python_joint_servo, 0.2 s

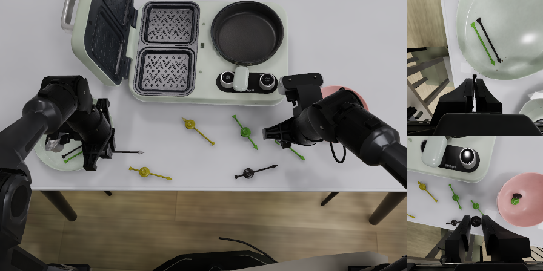R joints 28 87 -53 -3 44 22, 281 -146 90, 23 12 -97, 16 -98 -9, 20. L joints -8 101 -56 -8 56 -90, 263 229 52, -14 -7 -99, 99 -6 -14, 2. Camera 2 -4 857, 34 4 -94, 0 -100 -4
right.servo_j([0.493, 1.525, -0.926, -0.045, 0.763, 0.380])
right.gripper.move(0.020)
left.servo_j([-0.142, 1.757, -0.978, -0.147, 0.972, -1.574])
left.gripper.move(0.002)

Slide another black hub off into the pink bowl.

right.servo_j([0.353, 1.569, -0.994, 0.011, 0.849, 0.314])
right.gripper.move(0.013)
left.servo_j([-0.046, 1.739, -0.960, -0.079, 0.943, -1.724])
left.gripper.move(0.000)
